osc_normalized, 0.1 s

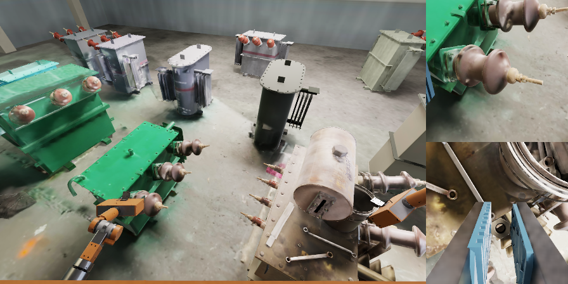R 389 -628 253, 16 4 -99, 49 -87 4, 12. L 522 387 163, 73 0 -69, 1 -100 0, 88. Base. Camera 59 1 969, 73 0 -68, 0 -100 0

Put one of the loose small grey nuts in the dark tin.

[0.101, -0.056, -0.019, 0.011, -0.004, 0.073, 1.00, 0.000, 0.000, 0.000, 0.000, 0.000, 0.000, -1.00, 0.000, 0.000, 0.000]
